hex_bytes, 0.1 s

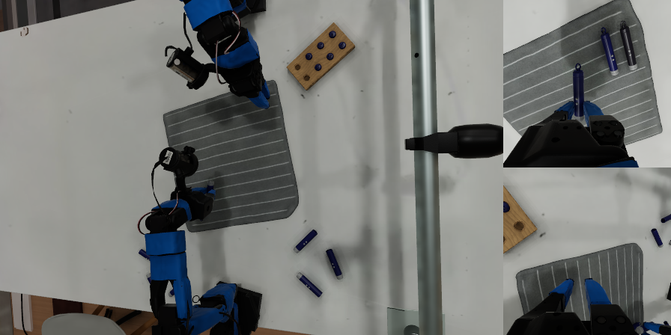R -180 563 73, 19 85 -49, 8 -51 -85, 14. L -313 588 -90, -3 99 17, -98 -6 19, 11. Camera 665, -34 94 -7, 94 34 0

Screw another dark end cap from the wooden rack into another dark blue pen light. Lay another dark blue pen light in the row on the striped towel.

8287E380083F80E77FE0B8348868287DD7E2721FFF
